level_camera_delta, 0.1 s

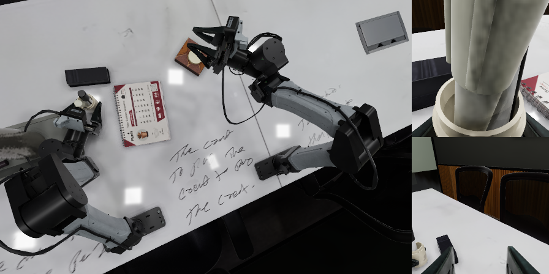R 93 521 283, -95 -4 31, 30 5 95, 43. L -205 742 153, 24 12 96, 97 -3 -24, 56. Camera 775, 22 97 7, 97 -22 0

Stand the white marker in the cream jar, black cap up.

R500500500500500500501 L500497500500499500508
